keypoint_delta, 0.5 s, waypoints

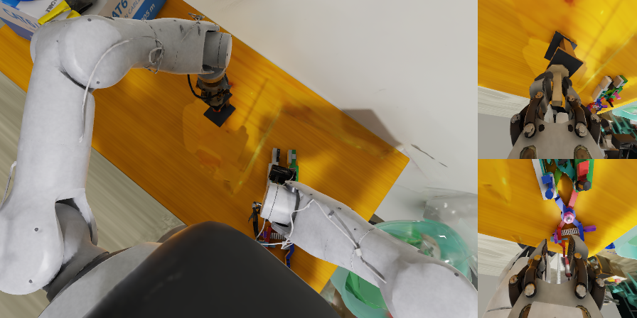R 99 928 70, 0 100 0, 96 0 -27, 40. L -72 901 425, -1 100 0, 99 1 -16, 16. Camera 1039, 0 97 25, 100 0 0

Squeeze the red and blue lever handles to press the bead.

R501506520504500499496500501 L502500499513500498488500502
